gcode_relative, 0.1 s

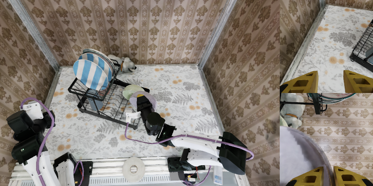R 273 -58 280, 96 29 1, -2 4 100, 10. L 197 385 270, 80 25 -55, 30 -95 0, 30. Camera -136 -34 924, 56 -3 -83, -4 -100 1

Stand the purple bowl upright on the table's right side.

T1 G91 G1 X6.4 Y-1.2 Z8.9 A2.5 B1.9 C0.1 S0.0
T2 G91 G1 X0.0 Y0.0 Z0.0 A0.0 B0.0 C0.0 S29.8
